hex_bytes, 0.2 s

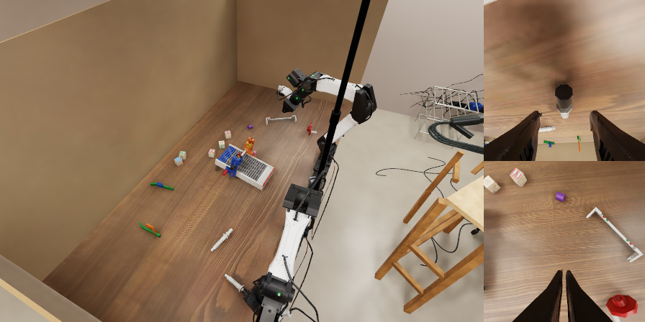R 216 844 1179, -41 87 28, 58 0 82, 5. L 37 989 331, -34 90 28, -66 -1 -75, 49. Camera 1046, 0 72 70, 100 0 0

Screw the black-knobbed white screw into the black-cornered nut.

800800800800800800F308028017F37FF801807725
